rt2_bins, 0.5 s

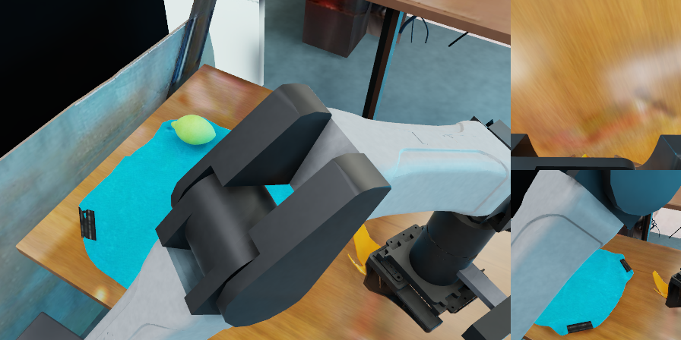R 391 -149 33, -10 6 -99, -94 33 11, 43. Camera 52 -203 610, 50 38 -77, 60 -80 0

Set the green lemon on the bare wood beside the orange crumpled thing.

0 128 128 128 127 128 128 38
